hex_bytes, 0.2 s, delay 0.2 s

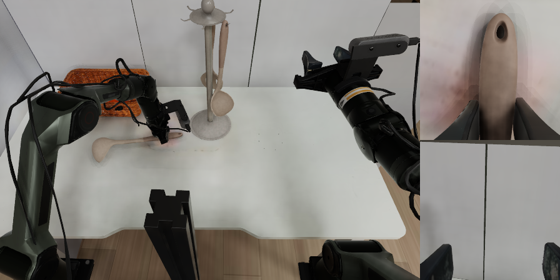R 233 325 485, -15 1 99, 99 -3 15, 62. L -156 691 572, 12 99 4, 34 0 -94, 22. Camera 711, 0 78 63, 100 0 0

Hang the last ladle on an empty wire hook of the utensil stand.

8008008008008008006187FE80180480F7F2805FFF
